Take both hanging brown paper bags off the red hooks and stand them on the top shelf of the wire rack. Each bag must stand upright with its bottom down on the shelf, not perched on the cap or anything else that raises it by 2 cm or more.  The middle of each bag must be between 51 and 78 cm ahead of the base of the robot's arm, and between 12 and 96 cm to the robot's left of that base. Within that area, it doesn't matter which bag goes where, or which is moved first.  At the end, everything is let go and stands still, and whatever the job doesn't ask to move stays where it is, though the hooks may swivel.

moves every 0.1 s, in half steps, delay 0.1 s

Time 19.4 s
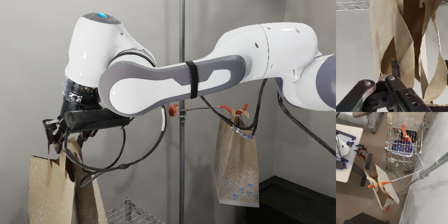C509 R431542382459584535432497427050e578499358

R503496499500500500537
R508482493500500500537
R515470487501500498530
R531446477501500498521
R545426471500500500512
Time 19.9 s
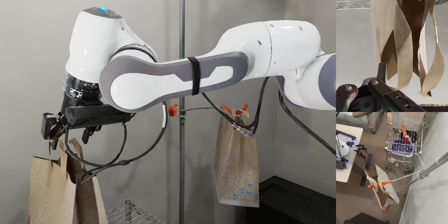C509 R432539382459584535431497427080e579498358

R563432484500504500500
R579446502498506499500
R589466514496510498500
R569492513496508500500
R574504522496508500500
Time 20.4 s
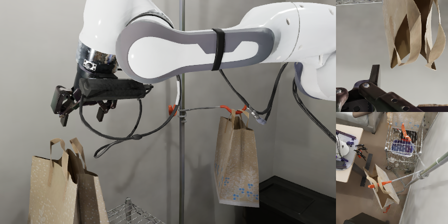C509 R443524381460583539428498430087e587493355

R579512529496510500500
R589512536496512500500
R571512527495510502500
R574512527495510502500
R577514530494510504500
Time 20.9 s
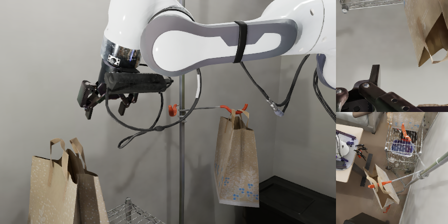C509 R455522388464583542424499436087e598490353

R582514537496512505500
R565514527496510505500
R567514528496510505500
R568516530495510506500
R575516538495512506500
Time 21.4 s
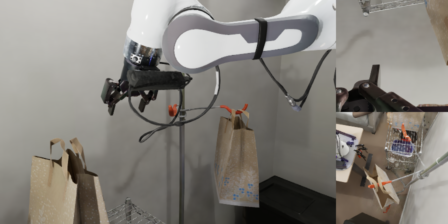C509 R468521396468583545418500442087e608487351

R560516529497508507500
R561514529497508507500
R566516529497508507500
R573516537497510507500
R556516527497508507500
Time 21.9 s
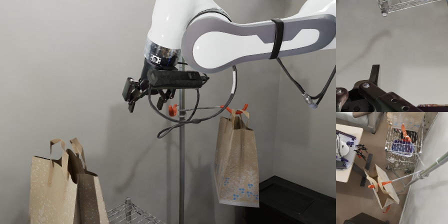C509 R481521404471583548414499449087e617486348

R558516528497508507500
R561516529497510507500
R570516538497512507500
R553514528497508505500
R557514529497508505500
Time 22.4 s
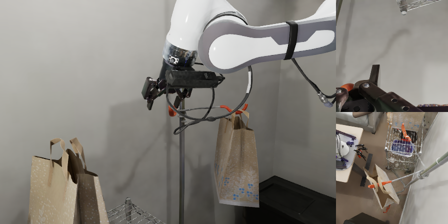C509 R494520412474582551410499456087e625487345

R560514531497508505500
R570516540499510506500
R554516530499508506500
R556514531499508506500
R559514535500508504500
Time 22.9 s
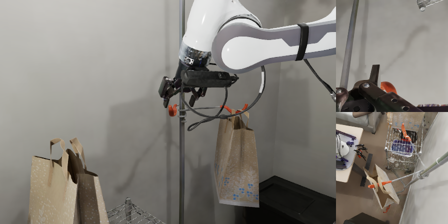C509 R506520420478582553407498464087e631487342

R568514544500510504500
R552514534500506504500
R555512533503506504500
R560512537503506504500
R569510546503508504500
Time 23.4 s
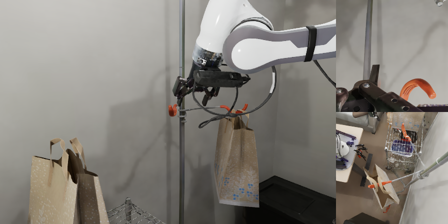C509 R518520427481582554404496472087e637489340

R553510537504504502500
R556508540504504502500
R560508542506504501500
R569508551506506501500
R553510539506504501500
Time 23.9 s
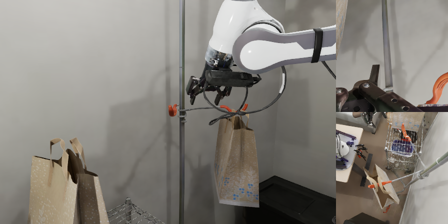C509 R530520435485582555402495480087e641490337

R554508539506504501500
R557508543506504501500
R566508552506506501500
R551508542
R553508543504502500500
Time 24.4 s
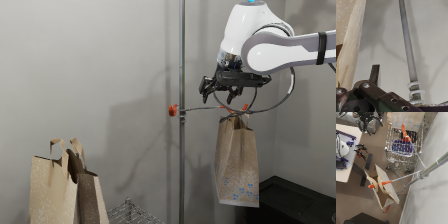C509 R543520443489582557401495488087e644491335

R556508545505504498500
R565506554507506499500
R549506541507502499500
R551508542506502501500
R554508544506504501500
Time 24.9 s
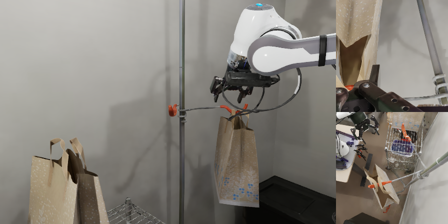C509 R555520452493581558400495496087e645492333

R565506554507506499500
R549506541505502498500
R550506544505502498500
R553506547505504498500
R564506557507506499500
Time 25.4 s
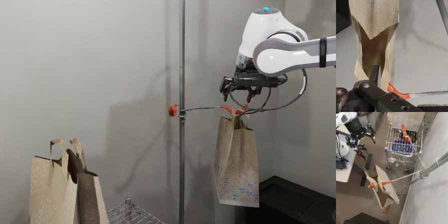C509 R566520459498581558400495503087e645492332

R546506547507502499500
R542506547505502498500
R537508547505502498500
R537508549
R532508549505500498500
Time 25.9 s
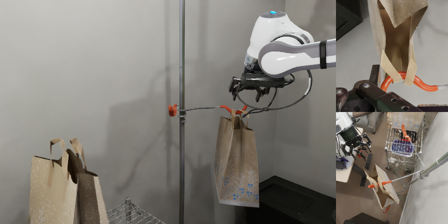C509 R578520467501580559401494510087e645492331

R520508541
R512506539505498498500
R505506536506496496500
R503506535504496495500
R501504534504496495500
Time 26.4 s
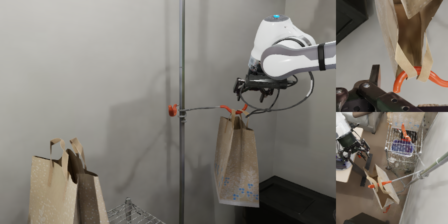C509 R584521472503580560401494514087e644492332

R501504534504496497500
R502502537504496497500
R502500537505496498500
R500498533505494498500
R496498527504494495500
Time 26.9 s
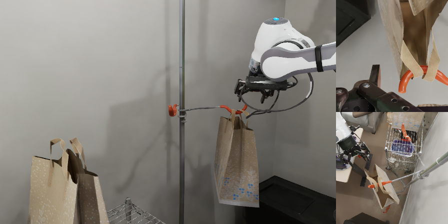C509 R586522474504580560401493515087e643491333

R493496523504494495500
R490496520504494495500
R490496520504494497500
R491496518504494497500
R492498516504496497500
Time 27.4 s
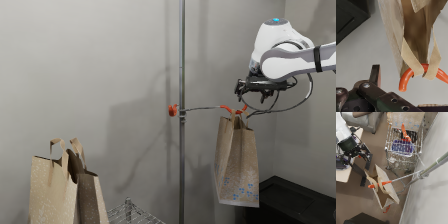C509 R586522476504580560401494514087e643491334

R493498510
R494500504
R496498500
hold
hold
